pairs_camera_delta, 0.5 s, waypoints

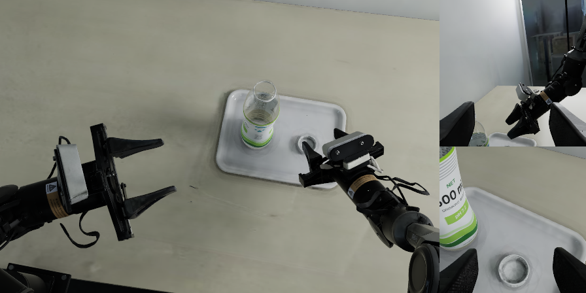R 199 -9 916, -35 -58 74, 92 -36 15, 64. L -83 29 661, 96 -28 3, 28 95 -17, 64. Camera 953, 0 -35 -93

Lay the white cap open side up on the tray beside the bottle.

done
